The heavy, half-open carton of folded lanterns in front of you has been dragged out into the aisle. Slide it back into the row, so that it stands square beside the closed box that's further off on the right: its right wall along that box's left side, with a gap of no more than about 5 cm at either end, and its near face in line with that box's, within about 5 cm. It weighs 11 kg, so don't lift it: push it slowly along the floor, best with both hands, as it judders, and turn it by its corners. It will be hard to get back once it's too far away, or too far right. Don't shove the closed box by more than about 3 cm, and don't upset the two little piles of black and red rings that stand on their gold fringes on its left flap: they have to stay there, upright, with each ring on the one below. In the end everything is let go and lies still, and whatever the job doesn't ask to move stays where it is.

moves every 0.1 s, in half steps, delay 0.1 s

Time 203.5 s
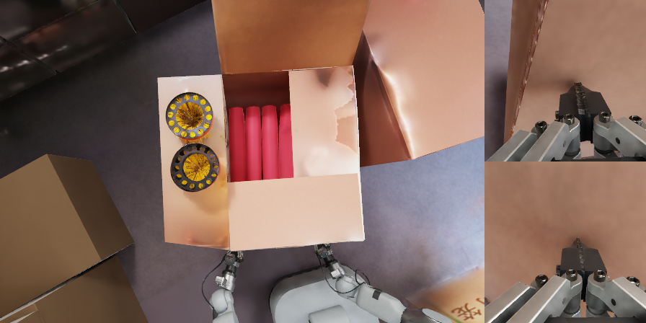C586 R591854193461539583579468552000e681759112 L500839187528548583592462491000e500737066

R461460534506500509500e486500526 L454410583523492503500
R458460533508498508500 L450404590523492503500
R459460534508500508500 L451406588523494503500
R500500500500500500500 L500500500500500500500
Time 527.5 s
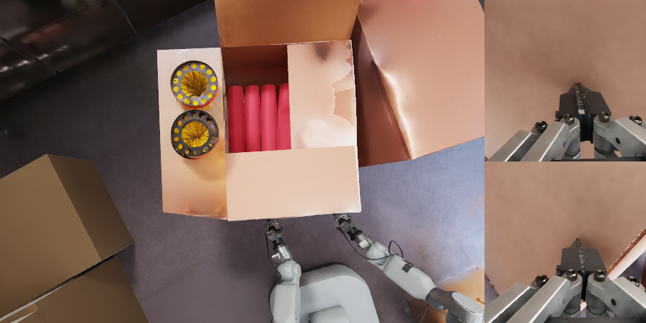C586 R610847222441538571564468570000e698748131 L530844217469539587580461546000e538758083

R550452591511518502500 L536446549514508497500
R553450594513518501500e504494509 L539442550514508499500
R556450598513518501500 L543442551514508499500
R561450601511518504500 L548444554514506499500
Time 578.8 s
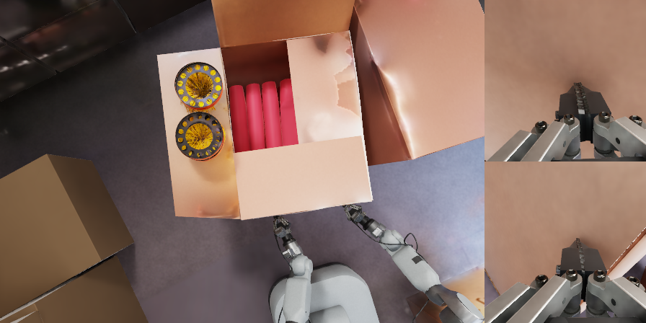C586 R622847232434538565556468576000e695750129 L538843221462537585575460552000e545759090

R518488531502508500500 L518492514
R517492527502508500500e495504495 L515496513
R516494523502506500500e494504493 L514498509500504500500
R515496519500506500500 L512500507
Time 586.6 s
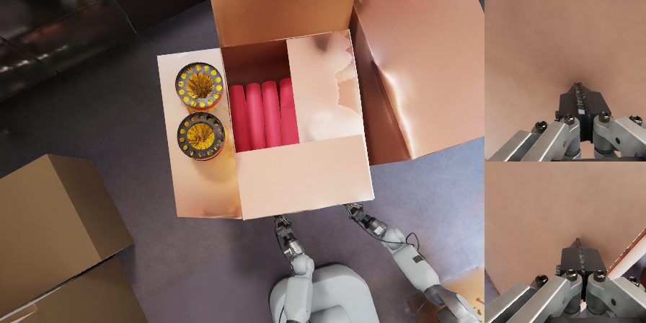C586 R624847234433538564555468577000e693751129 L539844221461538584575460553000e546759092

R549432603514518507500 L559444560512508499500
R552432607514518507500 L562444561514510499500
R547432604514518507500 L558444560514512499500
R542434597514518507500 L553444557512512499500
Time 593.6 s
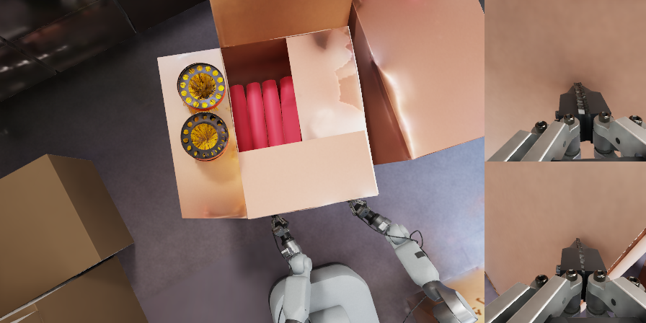C586 R628847238432538563554468578000e690751132 L535843221459537583574460554000e545759092

R506494515 L512500505
R506494515 L512500505
R506494515 L512500505
R506494515 L512500505
R506494515 L512500505
R506494515 L512500505
R506494515 L512500505
R506494515 L512500505
R506494515 L512500505
R506494515 L512500505
R505500503 L507508494
R504504493 L504514483
R500508490 L496518482
R493510487 L482516486
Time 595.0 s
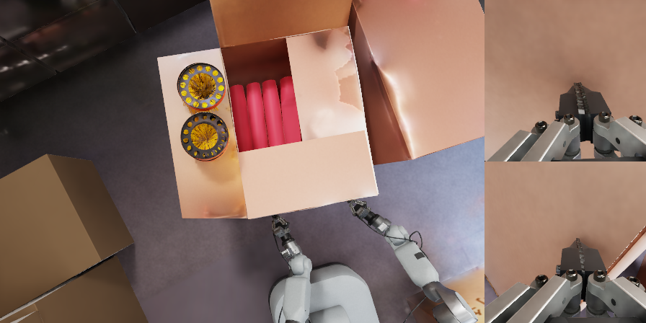C586 R628848237433538564556468577000e690752131 L536845220461537584575459553000e545759091

R494500501 L490500502
R498494511 L503488512
R504488518 L513480521
R508484523 L518478523
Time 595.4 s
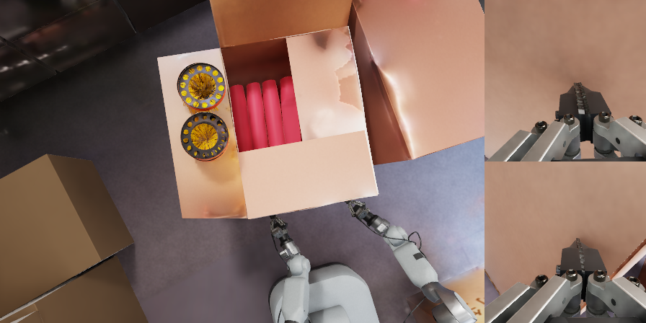C586 R627848237433538564555469577000e690752131 L535844221460538583574460554000e545759091

R513470538505506503500 L523474525504504499500
R515454554509508504500 L526468531508506498500
R521438571514512505500 L534456541510508498500
R528422590516514508500 L542442554514510497500
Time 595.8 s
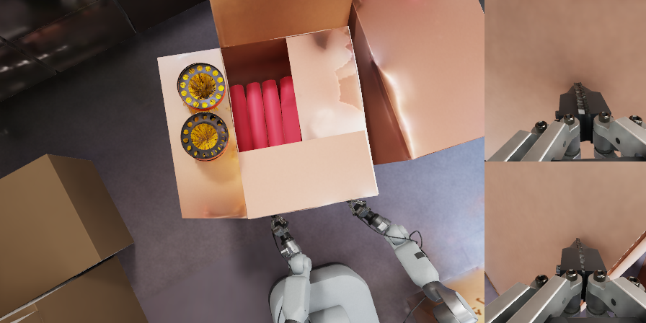C586 R628847238433538563555468577000e690751131 L535844221460538583574460554000e545759092

R530424590516514508500 L546444553514508499500
R532426591516514508500 L548446554514508499500
R533426595516514508500 L550446556514508499500
R535426596514514509500 L552446555512510499500
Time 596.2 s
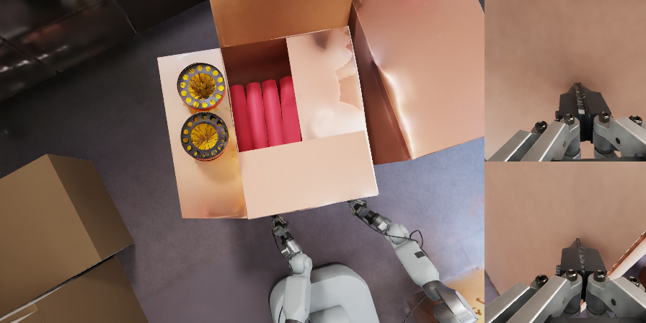C586 R628847238432538562554468578000e690751133 L535843222459538583573459555000e545759092

R535426596514514509500 L553446557512510499500
R533426597514516509500 L553444557512510499500
R533426597514518509500 L553444557512510499500
R533426597514518509500 L553444557514510499500
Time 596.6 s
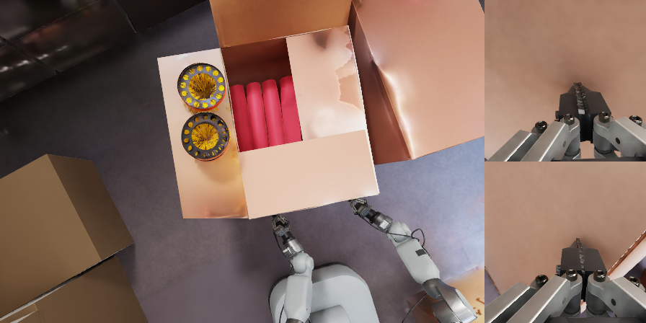C586 R628847239430538561552468579000e689751134 L536843222457539582572460557000e546759093

R530440581512516507500 L546456547512510499500
R526452568510516506500 L540466538508510500500
R524454566510516506500 L540466538508510500500
R522462557507514504500 L535474533506510501500
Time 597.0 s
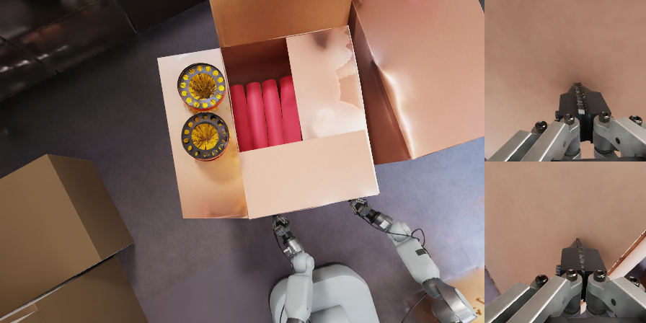C586 R628847239430538561552468579000e689751135 L536843222457538582572460557000e547759093

R520468549507512504500 L531478528506508499500
R518474543505512503500 L530482524504508499500
R518476541505510503500 L528484522504508499500
R517478537505510503500 L527488518504508499500
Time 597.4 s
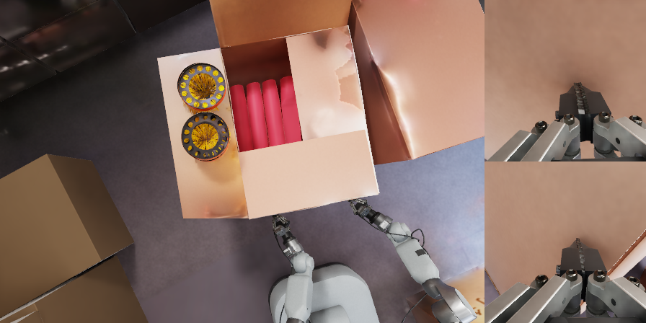C586 R628847239431538561552469579000e689751134 L536844222457538582572460556000e547759093

R516482533504508501500 L525490517502508500500
R515486529502508501500 L524492515502506500500
R514488525502508501500e492502500 L521494511
R513492521502506500500 L521498509500506500500
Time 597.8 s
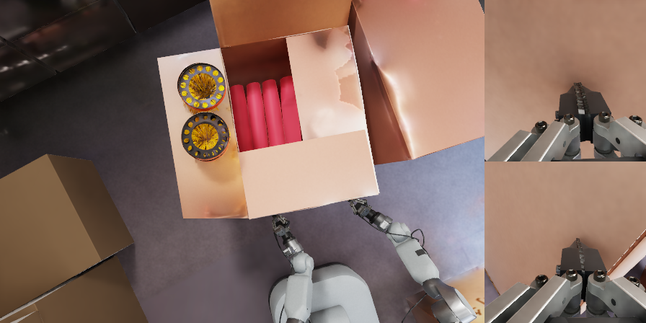C586 R628847239431538561553468579000e689751134 L536844222457537582573460556000e547759093

R513494520500506500500 L518500508
R513494520500506500500 L518498508
R513494520500506500500 L518498508
R513494520500506500500 L518498508
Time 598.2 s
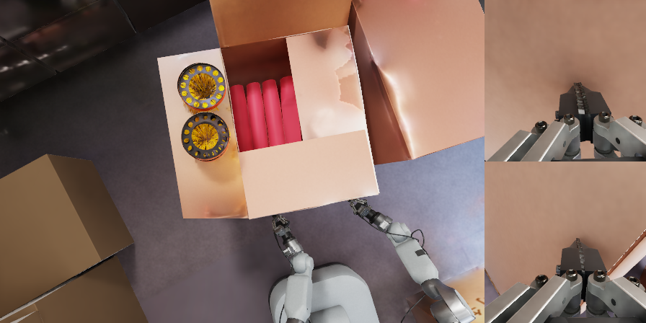C586 R628847239431538561553468579000e688751134 L536844222457537582573460556000e547759093

R513494520502506500500 L518498508
R513494520502506500500 L518498508
R513494520500506502500 L518498508
R513494520500506502500 L518498508
R513494521 L518498508
R513494520 L518498508
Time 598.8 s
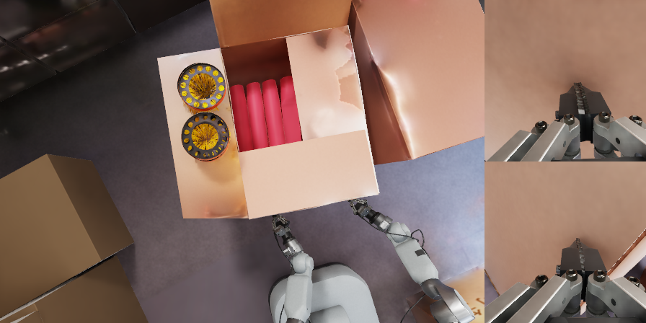C586 R628847239430537561553469579000e688751134 L536844222457537582573460556000e547759093

R513494520 L518498508
R513494520502506500500 L518498508
R513494520502506500500 L518498508
R513494520500506500500 L518498508
R513498509 L516506496
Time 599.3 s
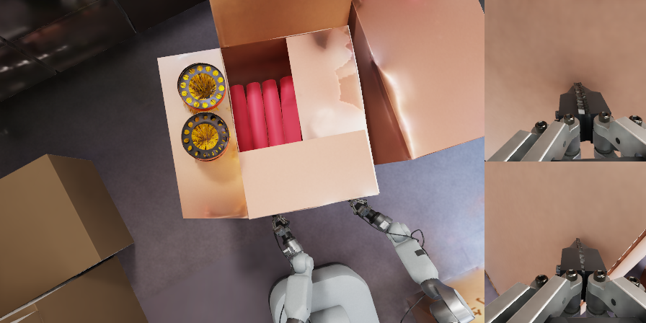C586 R628847239430537562553469579000e688752133 L536844222457537582573460556000e547759093

R512504497 L513512485
R504508491 L498516482
R492510485 L480516486
R491500498 L486500501
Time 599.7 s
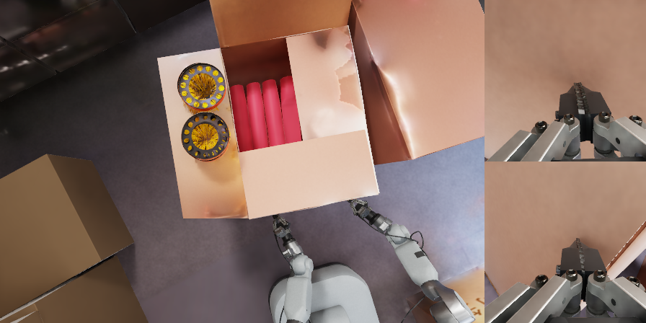C586 R629848237433537564555468577000e688752132 L536846219460538584574460554000e546759092

R494490510 L501488512
R502484518 L513478521
R506480523 L516478523
R511468538504506501500 L521474526504504499500
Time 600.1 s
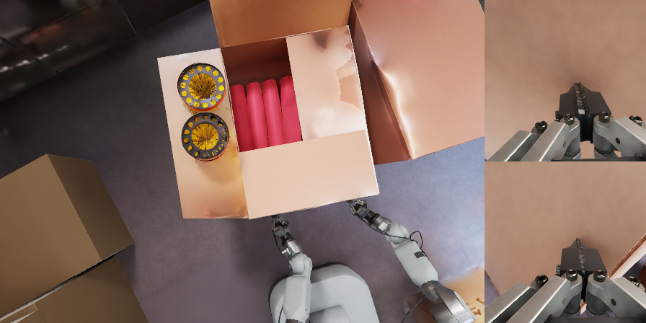C586 R628847239432538563555469578000e689752132 L536844222459538583574460555000e546759092

R515456554509510504500 L526468531508506498500
R519438572514512507500 L533456542512508497500
R525422589518514508500 L542442554514510497500
R528424590516514506500 L546444555514510499500
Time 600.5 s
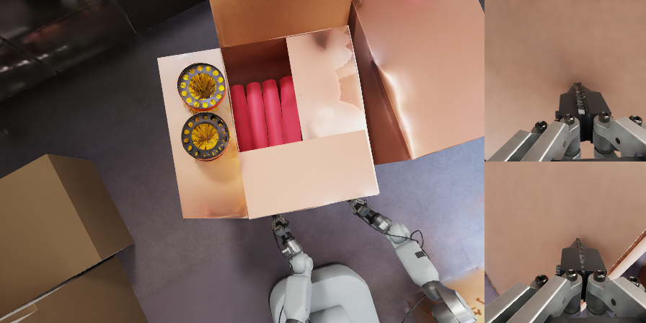C586 R628847239432538563554468578000e689752132 L536844222459538583573460555000e546759092

R531426593516514508500 L550444554514508499500
R533426597516512508500 L553444557512508499500
R538426600514514509500 L557444558512508499500
R536426598514516507500 L555444557514510499500
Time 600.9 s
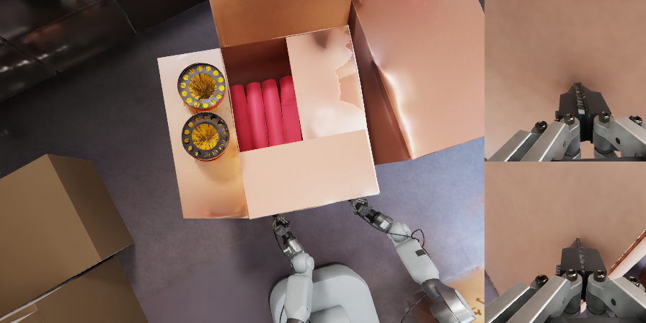C586 R629847239431538561553468579000e688751134 L537844222458539582572460556000e547759093

R531426593514516509500 L548446556514510499500
R522440575512514507500 L539456544510510500500
R519454561510512506500 L533466535508510500500
R519454561510512506500 L531466536508510500500
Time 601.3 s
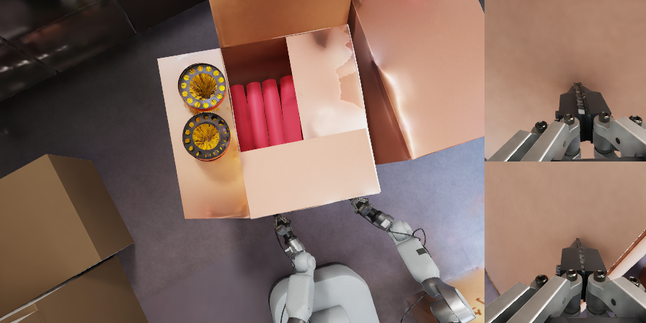C586 R630847240431538561552468579000e688751135 L538843222457539582572460557000e548759094

R516462552507512504500 L528474530506508501500
R515470544507510504500 L524480525506508501500
R511474538505510503500 L522484522504506501500
R513478536505508503500 L521484520504506499500
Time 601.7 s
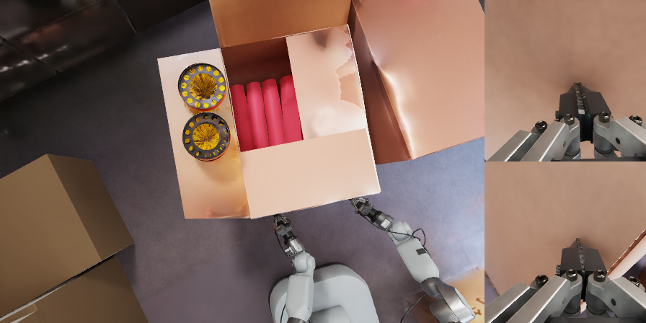C586 R630847240431538561553468579000e687751135 L538843222458538582573460556000e548759094

R509480531505508503500 L520488516
R511484528502506501500 L518490514502506500500
R510488524502506501500 L515492513
R509490520 L514494509500504500500
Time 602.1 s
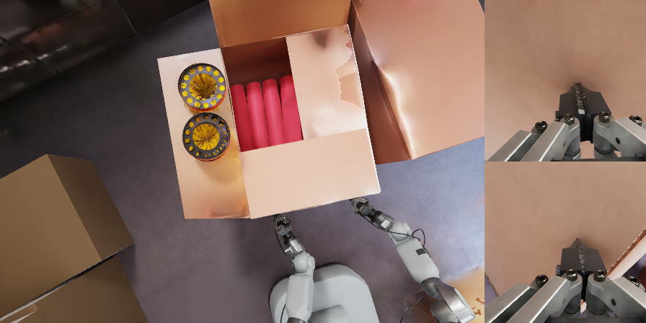C586 R630847240431537562553468579000e687751135 L538843222458538582573460556000e548759094

R508494517500504500500 L514498507
R505496513 L512500505
R506496515 L512500505
R508496515 L512498505
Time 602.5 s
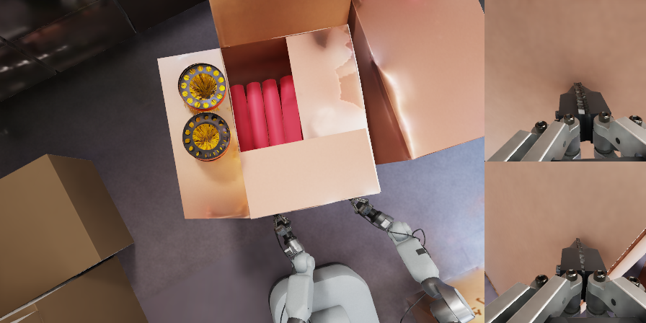C586 R630847240431537562553469579000e687751135 L538843222458537583573460555000e548759094

R508494515 L512498505
R508494515 L512498505
R508496515 L512498505
R508496515 L512498505
R508494515 L512498505
R508494515 L512498505
R508496515 L512500505
R508496515 L512498505
R508494515 L512498505
R508494515 L512498505
R508496515 L512498505
R507500502 L509506494
R506506492 L506514482
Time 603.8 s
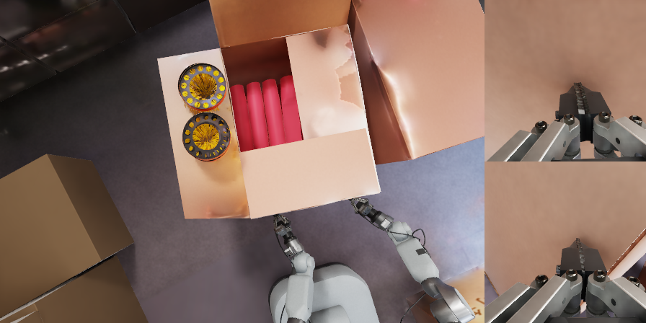C586 R630847240431537562554468578000e687751135 L538843222459537583573460554000e547759093

R500510490 L493516481
R491510488 L483516488496500501500
R492500500 L490500502
R498492509 L506488515
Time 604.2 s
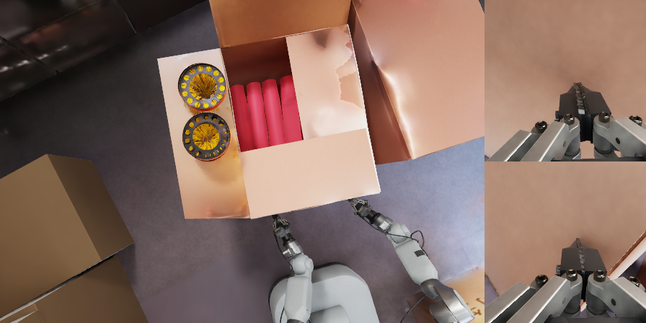C586 R630848238432537563554468578000e687752134 L537846219459539582573461555000e547759092

R504486518 L514478523
R508482523 L516478523
R511468538504506501500 L523472525506504499500
R513454553509510504500 L526468531510506498500
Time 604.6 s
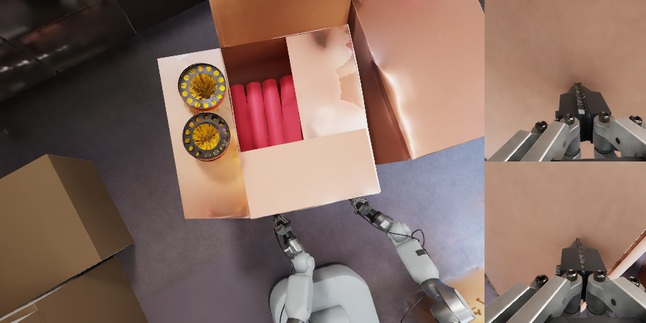C586 R630847240432538562554469578000e688751134 L537844222458539582573461556000e547759093

R519438570514512507500 L533454544512508499500
R523422587516514508500 L542440554514510499500
R526424591516512508500 L546442555514508499500
R528426592516512508500 L548444554514508499500
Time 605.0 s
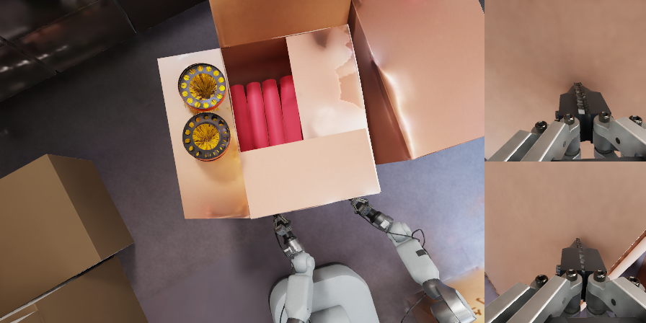C586 R630847240431538562553468579000e688751134 L537844222458539582573460556000e547759093

R531426595516514508500 L553444557514508499500
R533426597516514508500 L555444557514508499500
R528426592514514509500 L548444556515510501500
R523426589514514509500 L544444555515510501500
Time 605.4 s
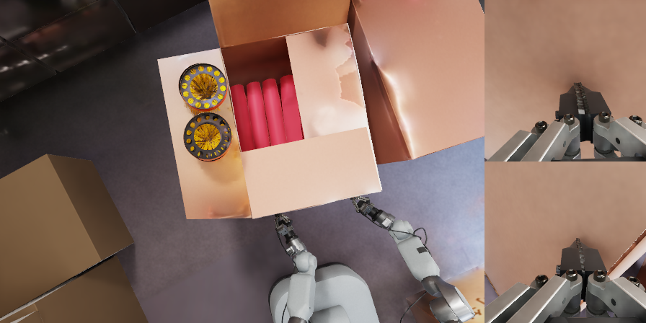C586 R632847242431538561552468579000e687751137 L540844223457539582572459557000e549759094

R500500500500500500500 L500500500500500500500
L500500500500500500500
R502492510 L504494507
R502492510 L503494505
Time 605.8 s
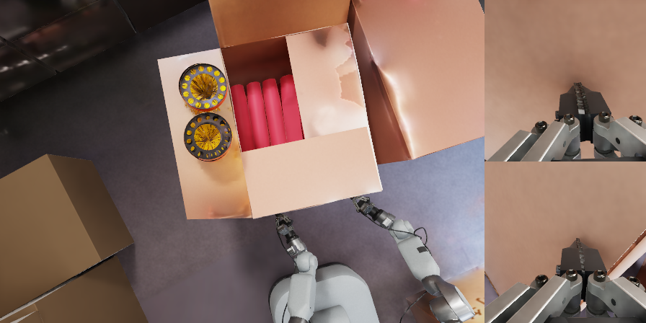C586 R632847242431538561552468579000e687750137 L540843223457538582572459557000e549759095

R502492510 L503494505
R502498501 L504500499
R503502497 L504506493
R504506493 L504510489
R504510489 L503512487
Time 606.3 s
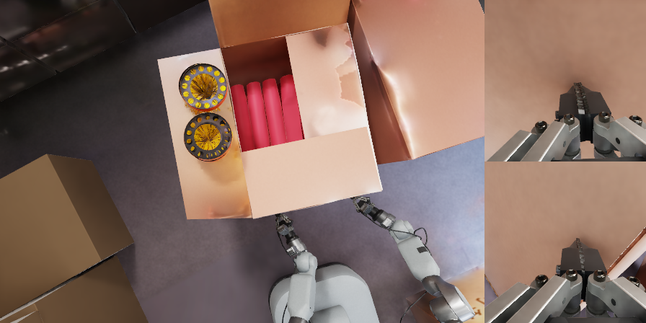C586 R632846242431537562553467578000e687750137 L540844222457537582572459556000e549759094

R503514485 L501512487
R500518482 L502510489
R499520480 L504512489
R500516482 L504508491
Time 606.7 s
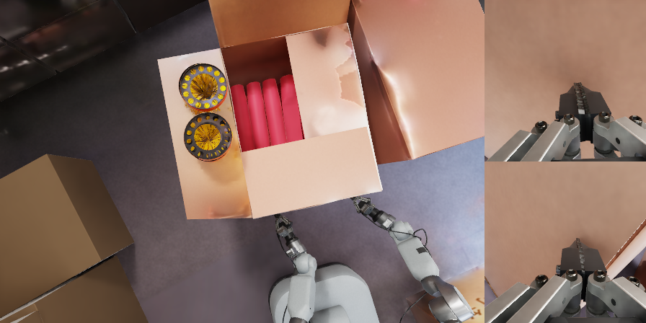C586 R633848241431537563554467578000e686751137 L540846220457537582572459556000e550759094

R499510486 L503506495
R497508488
R496506493
R496506493
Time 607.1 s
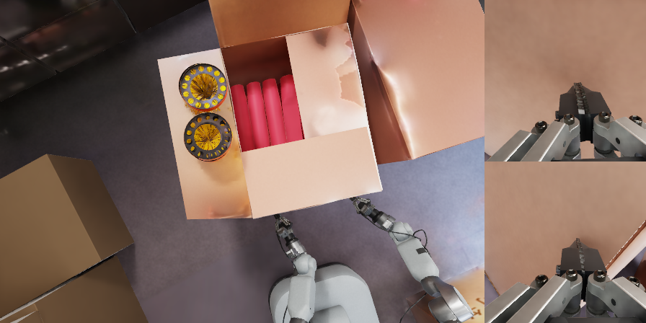C586 R633848240431537563553467578000e686751137 L540847219457538582572459556000e550759093

R496508491
R498506492
R501504496
hold
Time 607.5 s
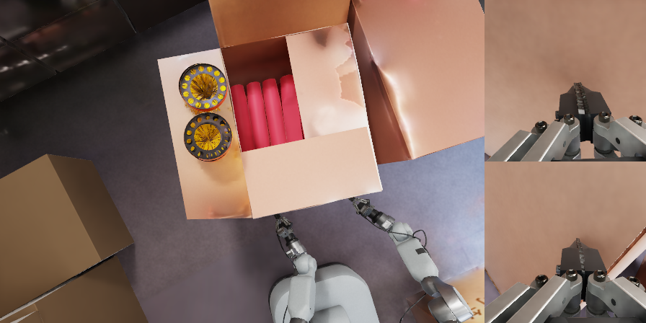C586 R633849239431537562553467578000e686751136 L540847219458538582572459556000e550759093

hold
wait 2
R493498504 L495498503
R487494507 L490494509
R491490514495500495500 L495488515499502502500
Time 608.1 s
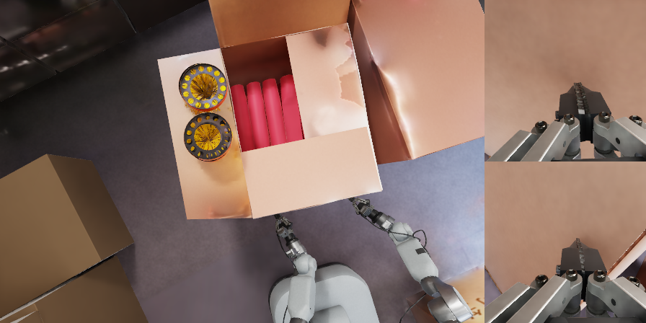C586 R632849239431538562553468579000e686751136 L540846220458538582572459556000e550759094

R498486517487502491500 L503482520499504502500
R503478520494502493500 L509480520
R496474517 L509480520
R504468532505502503500 L514474523504502501500
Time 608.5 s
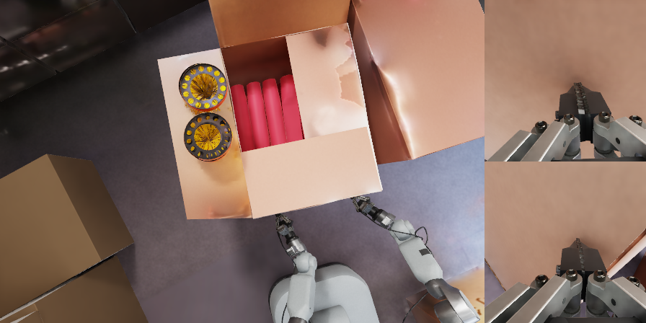C586 R632848242434545560552470580000e691750134 L541844223458538582573460556000e549759094

R508450552512506505500 L520468530508504500500
R513434571516510506500 L526454541512506499500
R517416588518512508500 L535442553514508499500
R519418590516512508500 L537444553514508499500
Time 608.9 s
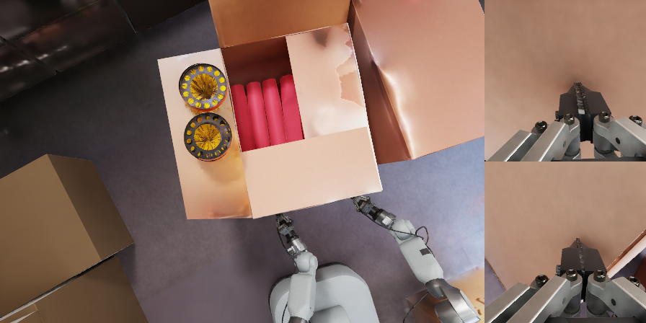C586 R632848242434545560551469580000e691750134 L541843223458538582573460556000e549759095

R522420591516510508500 L542444554512506499500
R525420595517510510500 L544444555512506499500
R528420598517512510500 L548444556514508499500
R522422593516514508500 L542446556515508501500
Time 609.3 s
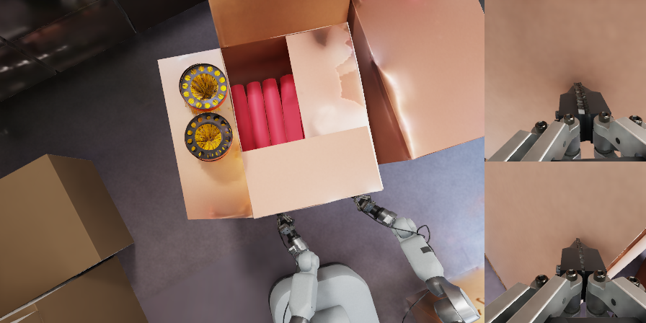C586 R633847243432545558549470582000e690750136 L542843223457539582571459557000e550759095

R500500500500500500500 L500500500500500500500
L500500500500500500500
R502492510 L504494507
R502492510 L503494505
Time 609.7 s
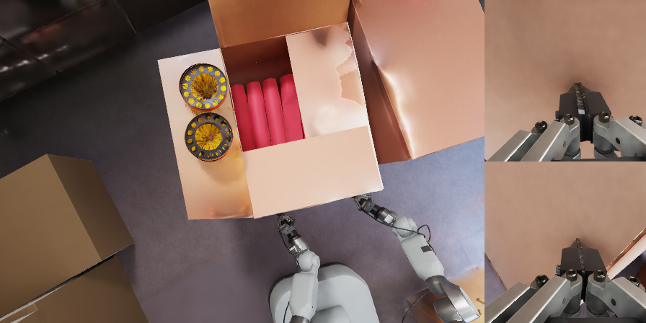C586 R633847243432545558549470582000e690749137 L542843223457538582571459557000e550759096

R502492510 L503494505
R502492510 L503494505
R503498503 L504502499
R503502497 L502506493
R504506493 L504510489
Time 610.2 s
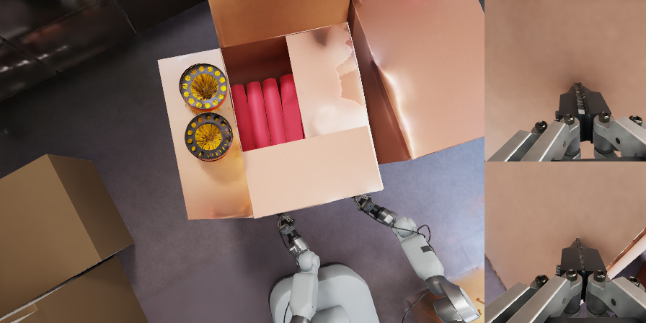C586 R634847243432544558550469581000e690749137 L542843223457537582572458556000e551759096

R504510491 L501514485
R503512487 L498516484
R502514483 L496514484
R502514481 L499514486
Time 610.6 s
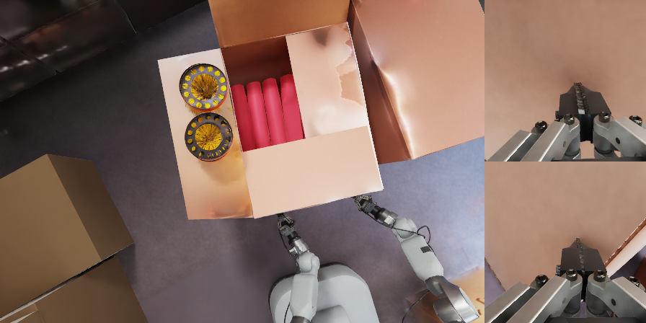C586 R634848242432543559550469581000e690750137 L543844222457537582572458556000e551759095

R500514484 L499512488
R499512488 L500508492
R498510490 L499506494
R498508492 L499504494
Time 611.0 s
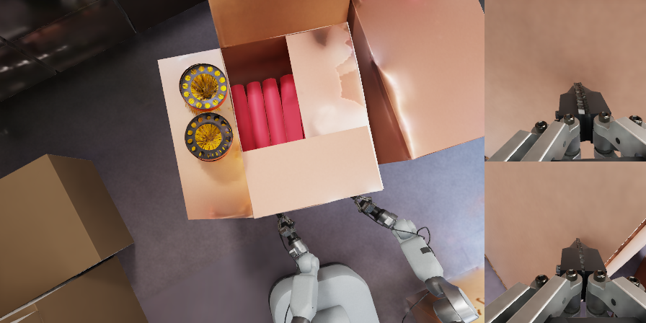C586 R635849241432544559551469581000e689750136 L543846221457537582572458556000e552759095

R496504493 L497504495
R496504493 L497502497
R499504494
R501504496
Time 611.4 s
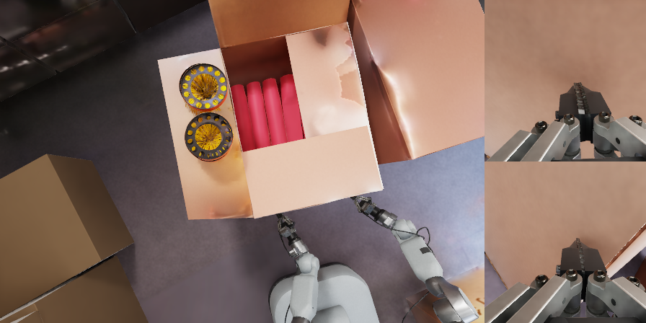C586 R635849241432544559550469581000e689750136 L543846220457537582572458556000e552759095

R499504496
hold
hold
hold
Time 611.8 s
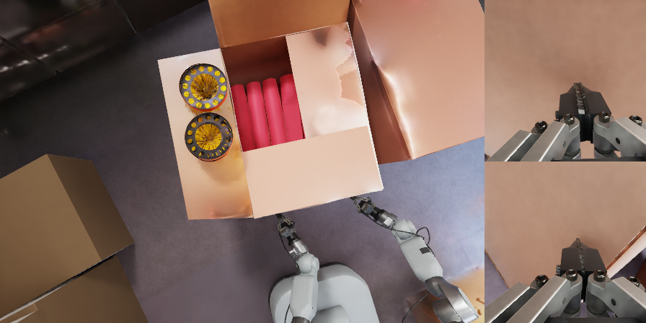C586 R634850240432544559550469581000e689750136 L542846220457537582571459556000e550759094

hold
R495496503 L471500499
R489494507 L440500498
R487492507 L442500497
R495488512500502500500 L481492507499502502500
R497484515500504500500 L512484518497506503500
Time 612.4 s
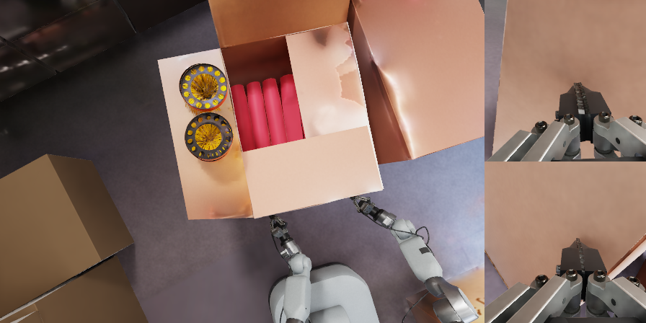C586 R633849241432544559550469581000e689750136 L533846219456538582571459557000e547759093

R505482519 L518478523
R505482519 L514476523
R509466539507506502500 L519474528506502499500
R512448557512508505500 L522468532510504498500
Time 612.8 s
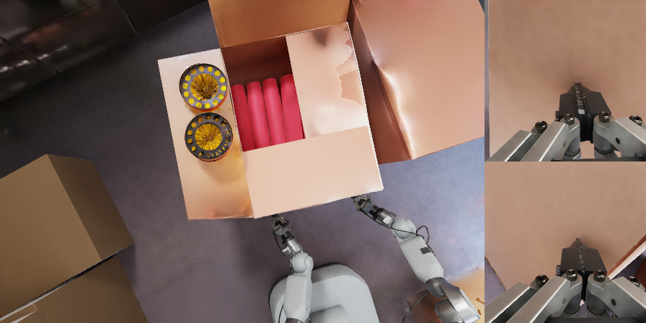C586 R633847243433545559551470581000e691750135 L535844222457539582573461557000e546759093

R511450553512508505500 L522470530510506498500
R515432572514510507500 L531458542512506499500
R518412594519514510500 L538444555514508499500
R521414596519512510500 L542444554512508499500
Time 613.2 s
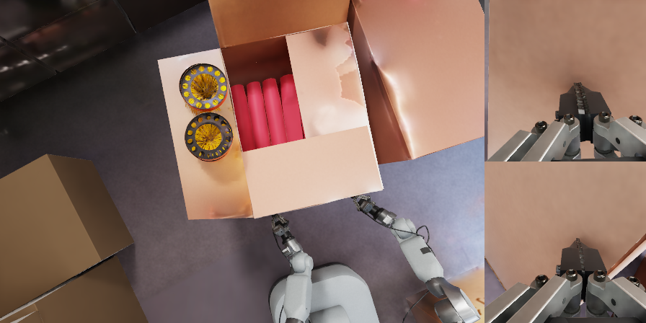C586 R633847243433545559551469581000e690750136 L535844222457538582572460556000e546759094

R523416597519512510500 L544446555512508499500
R526416601518512508500 L548446556514508499500
R528416602516512508500 L551446558514508499500
R524416599516512508500 L546446555512508499500
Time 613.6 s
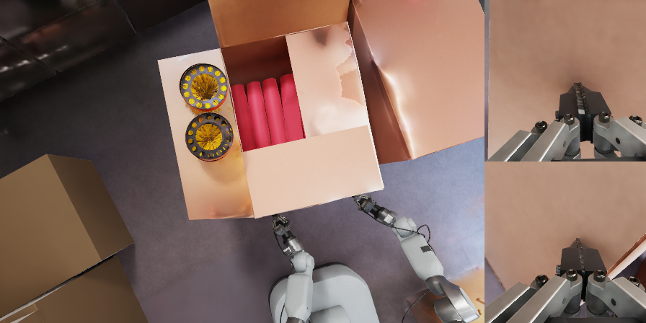C586 R634847244432545558549469582000e689749137 L537844222457538581571459557000e547759094

R518416592519514510500 L540446554513508501500
R511434573514512509500 L529456543511506502500
R508448558512510507500 L522466534508506500500
R508448558512510507500 L522466534508506500500
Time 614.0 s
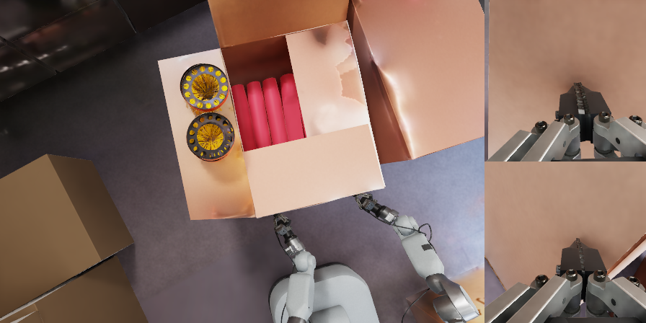C586 R635847245432545558549469582000e689749139 L537844223456539581571460558000e548759095

R507458548510510506500 L519472528506506501500
R505466540507508504500 L516478523506504501500
R504472534505506505500 L513482520504504501500
R504474532505506505500 L512484518
